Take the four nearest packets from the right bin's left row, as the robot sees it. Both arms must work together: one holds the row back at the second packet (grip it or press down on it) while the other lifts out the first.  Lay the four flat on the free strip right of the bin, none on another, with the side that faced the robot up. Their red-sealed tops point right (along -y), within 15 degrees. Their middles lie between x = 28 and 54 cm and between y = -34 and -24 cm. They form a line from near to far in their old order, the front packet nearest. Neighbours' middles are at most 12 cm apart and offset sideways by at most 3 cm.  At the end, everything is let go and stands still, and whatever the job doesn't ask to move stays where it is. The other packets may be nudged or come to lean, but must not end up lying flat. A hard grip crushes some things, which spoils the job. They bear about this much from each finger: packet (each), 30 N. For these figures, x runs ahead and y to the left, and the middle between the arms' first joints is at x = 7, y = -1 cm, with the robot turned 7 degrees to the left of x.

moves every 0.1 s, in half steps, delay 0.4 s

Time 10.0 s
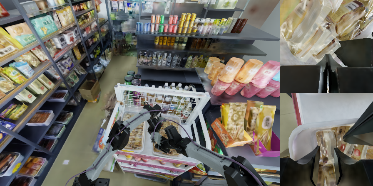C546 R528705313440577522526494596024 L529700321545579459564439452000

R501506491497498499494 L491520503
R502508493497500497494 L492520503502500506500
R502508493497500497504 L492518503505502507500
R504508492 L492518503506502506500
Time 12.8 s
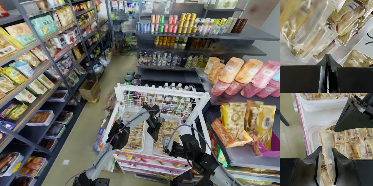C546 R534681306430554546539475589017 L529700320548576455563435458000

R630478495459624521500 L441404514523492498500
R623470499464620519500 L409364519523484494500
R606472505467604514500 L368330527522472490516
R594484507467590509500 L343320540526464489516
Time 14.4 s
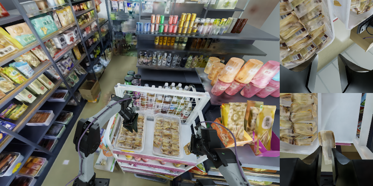C546 R577683307498584555598511486017 L491680328554581477578442477039

L505470490504502492500
L506486494500502494500
L506496500
L505498502
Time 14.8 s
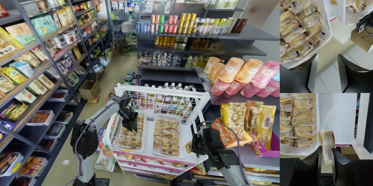C546 R579680308500581558598512483017 L490673327556581482577441474039

L503500503
hold
hold
hold
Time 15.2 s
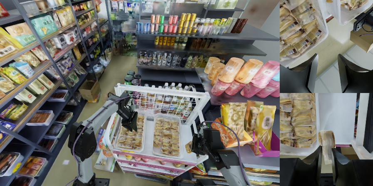C546 R579680308500581558598512483017 L491672326557580481575440474039

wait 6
R499490528517500500500
R498478556534500501500
R497496558543500502500
R498524547541500503500
R498568520528500501500
R498584507520500502500
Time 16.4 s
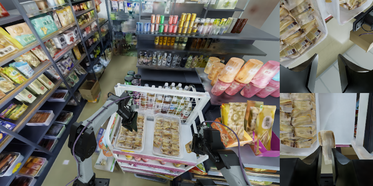C546 R579679309500580560598512483017 L491671326558579481575439473039

R497598492503500501500
R498604482489498500500
R497590484478498499500
R497582486468498500500
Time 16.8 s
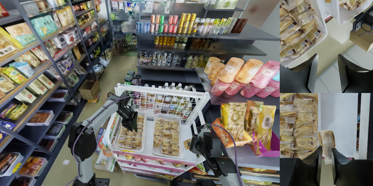C546 R579687312500569572598515485017 L491671326558579481575439473039

R496556495477500500500
R498534501487500498500
R505512509502498493514
R517504513509500488505
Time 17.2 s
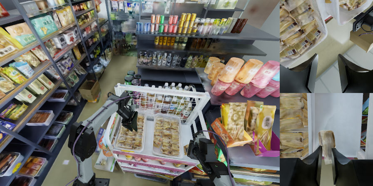C546 R579699309500575566598513484017 L491671326558579481575439473039

R527508510510500480511
R535514503508498474505
R536526494501498472509
R534536488493498475500
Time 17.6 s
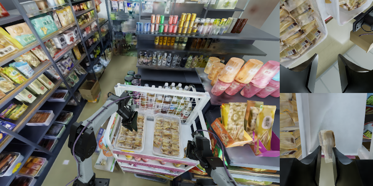C546 R579704308502581559598511483026 L491671326558579481575439473039

R527538486487498481505
R521536486486498486500
R514532486488498489507
R509524490493498492505
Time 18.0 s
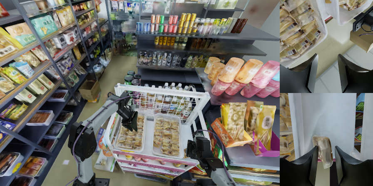C546 R583704309509578561598503482033 L491671326558579481575439473039

R508518493496498495500
R506516494
R506516494
R504516494
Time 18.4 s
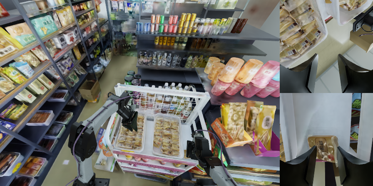C546 R585707308512581558598497483040 L491671326558579481575439473039

R502520487494498496509
R500520481490498497509
R491498482493494498500
R486478484496490499500
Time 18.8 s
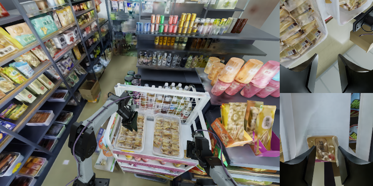C546 R585707308513581558598496483041 L491672326558579481575439473039

R478446491497486499494
R472416504502484499494
R466392525510476499491
R466392531512470498495
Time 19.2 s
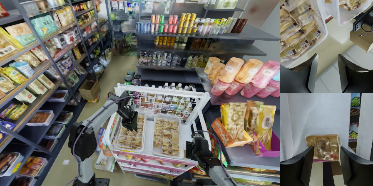C546 R586709307514582556599495484050 L491672326558579481575439473039

R443420526509448495492
R418442525506426494494
R383470518502400493493
R364482518501386491500
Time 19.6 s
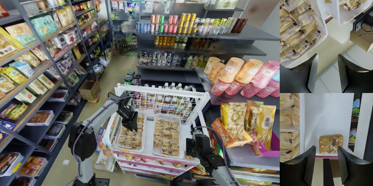C546 R581694312509577563600494493040 L491672326558579481575439473039

R347484522504378492500
R334476529511376494500
R337476532515384499500
R344480532514394504500
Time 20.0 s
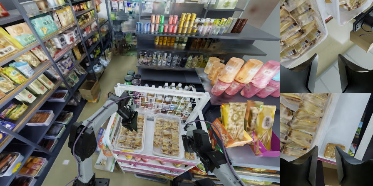C546 R571688315491576565596489526033 L491672326558579481575439473039

R367494526508416506500
R386508521501432504500
R417518510495452504500
R440522504491468503500
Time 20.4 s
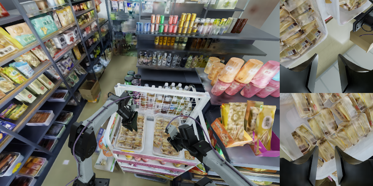C546 R546691317461580546560485578032 L491672326558579481575439473039

R458510500493480505500
R466500499496486506500
R468490499499490509500
R470486500499490509500
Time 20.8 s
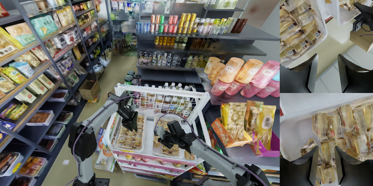C546 R536696319454582533540486591032 L491672326558579481575439473039

R471484497497490510500
R471486497497492510500
R473486495497492510500
R475488494496492508500
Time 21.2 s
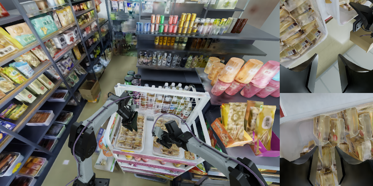C546 R535699320454583530536487592032 L491672326558579481575439473039

R477490495496494508500
R485494495498496505500
R495500493
R500502494
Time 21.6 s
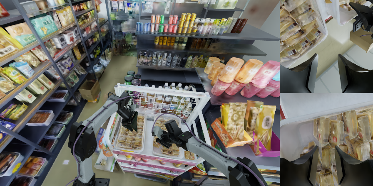C546 R533698320452583529535488593032 L491672326558579481575439473039

R501502496
R503502497
R503502497
R504502499
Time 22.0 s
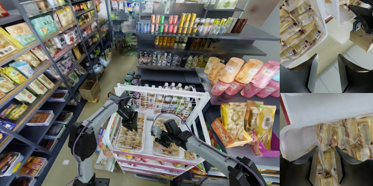C546 R531697320449581528533489594032 L491672326558579481575439473039

R504502499
R504502499
R504502499
R504502499
R504502499
R502506499497500497500
R500512500
R496524501492498494500
R491534503488498491500
R487538505487496492500
R483532506489496493500
R484522502492496494500
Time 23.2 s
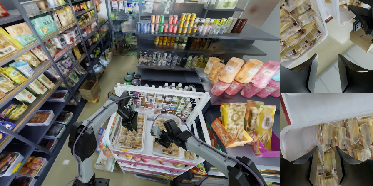C546 R531698319450582526533490594032 L491672326558579481575439473039

R485516499494496496500
R489508498497496497494
R493504498499498498494
R496500501499498498488
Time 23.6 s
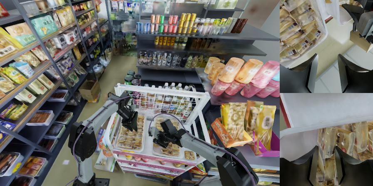C546 R530704319453586520531495595032 L491672326558579481575439473039

R496500501499500498488
R497500503499500498488
R497500503499500498492
R499500503499500498494
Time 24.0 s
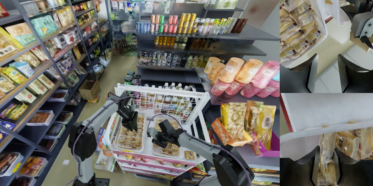C546 R528706319453587518530496595025 L491672326558579481575439473039

R499500503500500500494
R499500503500500500504
hold
R498494501503500501500
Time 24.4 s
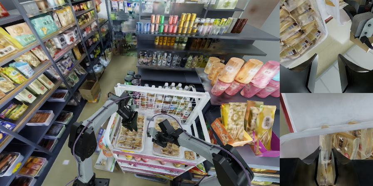C546 R528706319453587517530497595017 L491672326558579481575439473039

R499488498505500502500
R502464493513498508500
R504438486522498514500
R509406484531500521500
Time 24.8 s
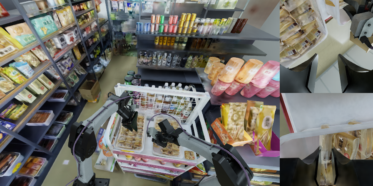C546 R528706319454587517530497595017 L491672326558579481575439473039

R514390486536502523500
R526400489531512523500
R536416487522522520500
R562444489503542516500
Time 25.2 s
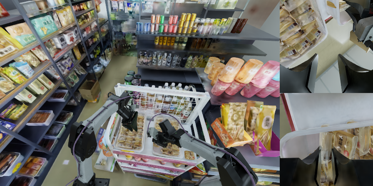C546 R528698318449583523529491595017 L491672326558579481575439473039

R581460490492558513500
R610486493476580510500
R626504492465594510500
R639514491460608512500
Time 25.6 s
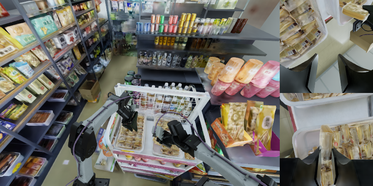C546 R529681317440570538536480591017 L491672326558579481575439473039

R645514491460618514500
R642506493463618515500
R638500496467618516500
R624496503472604512500
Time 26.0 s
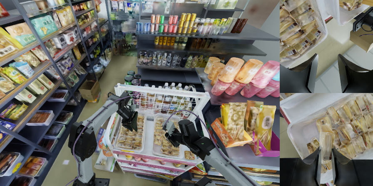C546 R543677318452572550566492575017 L491672326558579481575439473039

R611500508475592509500
R587510506479568505500
R571512503484552503500
R544504499492532501500
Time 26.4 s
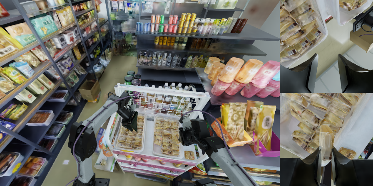C546 R565679320478580555596508526017 L491672326558579481575439473039

R529498498497520499500
R518494498499512498500
R518494498501510497500
R518494498501510497500
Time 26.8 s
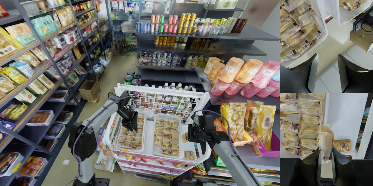C546 R577681322493586550599513492017 L491672326558579481575439473039

R518496498501510497500
R516496497501508497500
R509496497
R504494499
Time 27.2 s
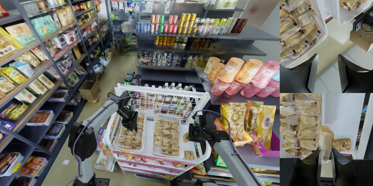C546 R578681322494587550598513489017 L491672326558579481575439473039

R502494499
R500494500
R500494500
hold
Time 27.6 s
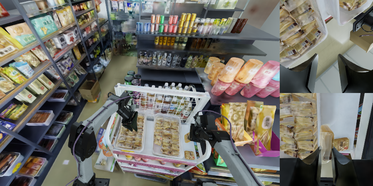C546 R580681322497587549598512485017 L491672326558579481575439473039

hold
hold
hold
R500492532516500498500
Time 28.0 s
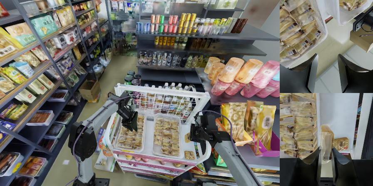C546 R580680322497586550598512485017 L491672326558579481575439473039

R503484563535500498500
R502502567542500498500
R501526557540500499500
R499566526523500498500
R497586510513500500500
R495598491498500501500
R495604479487498500500
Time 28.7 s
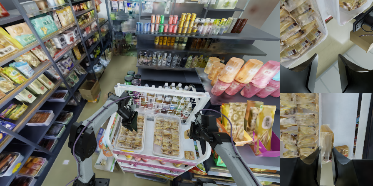C546 R580679327498580560598513486017 L491672326558579481575439473039

R496590482483498500500
R497584484479498501500
R497558492485498501507
R497540499493498498500
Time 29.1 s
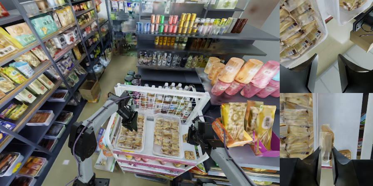C546 R580693324498580560598513486017 L491672326558579481575439473039

R505526502499498492514
R514522504502498487505
R527526499502498480510
R534530494501496474505
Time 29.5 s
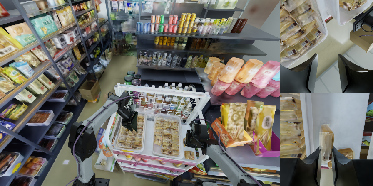C546 R580703322498586551598512484017 L491672326558579481575439473039

R534538488495494474509
R531542485491494475505
R523542488491496482505
R516544486489496487500
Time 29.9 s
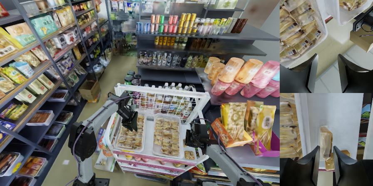C546 R583703323504585553598506483030 L491672326558579481575439473039

R510538486490496491506
R507530489494494494505
R503526490496494495500
R501526491496494495500
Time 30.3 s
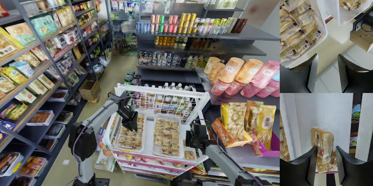C546 R587705322510586551598498482036 L491672326558579481575439473039

R501526491496494495500
R500526489496494495500
R499522485493496498509
R497514486493496498509
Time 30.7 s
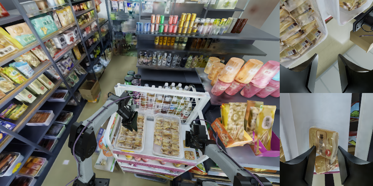C546 R587707322512586549598497483041 L491672326558579481575439473039

R489490487497494499505
R481474481500490500500
R471442485506486500495
R469416490515484499495
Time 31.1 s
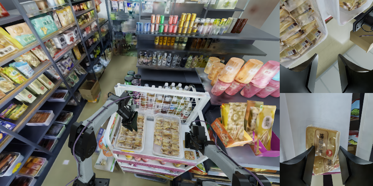C546 R588709320513587548599495484050 L491672326558579481575439473039

R465400502519478500491
R465392514523474500494
R445414519518456498491
R423438516511440496494
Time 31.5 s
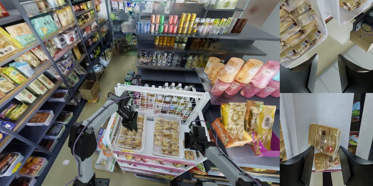C546 R585704319511584552599495488045 L491672326558579481575439473039

R390464513504420492493
R371476512500406494500
R357484514499400492500
R350486514499398492500
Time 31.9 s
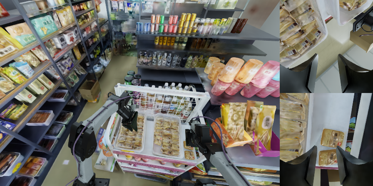C546 R581691323506577563600493500036 L491672326558579481575439473039

R351486516502404495500
R357486521504410499500
R375498518500428500500
R390508518496440501500
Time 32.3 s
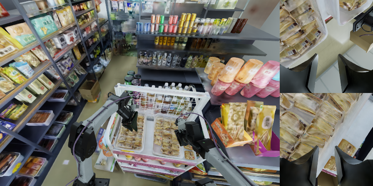C546 R560690324480579557586486549031 L491672326558579481575439473039

R417516512492460503500
R442520510491474503500
R460510506493484505500
R466500506496488506500
